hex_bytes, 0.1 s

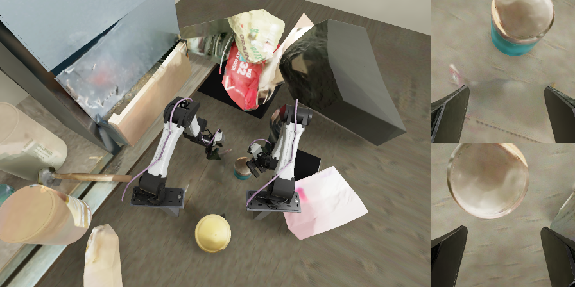R 211 1073 424, -43 79 43, 69 -2 72, 83. L 14 1060 505, 85 51 -15, -11 -10 -99, 83. Camera 1234, -1 89 46, 100 1 0

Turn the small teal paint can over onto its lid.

7BE7EC8358138077F10D57B080D87B7D381B82F0D1
